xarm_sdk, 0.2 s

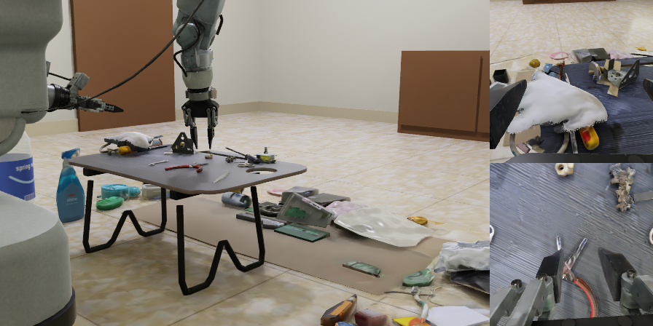R 496 -74 55, 18 11 -98, 51 -86 0, 35. L 428 219 133, 96 -13 -24, -13 -99 0, 101. Camera -505 -1156 295, 72 67 -19, 68 -73 0
right.set_servo_cartesian([495.6, -73.9, 54.7, 179.9, -12.3, 30.8])
right.set_gripper_position(292)
left.set_servo_cartesian([427.6, 218.9, 132.6, -179.9, -75.8, -7.6])
left.set_gripper_position(850)

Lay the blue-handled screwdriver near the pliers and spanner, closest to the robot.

right.set_servo_cartesian([535.6, -84.0, 55.1, 178.8, -10.7, 39.1])
right.set_gripper_position(256)
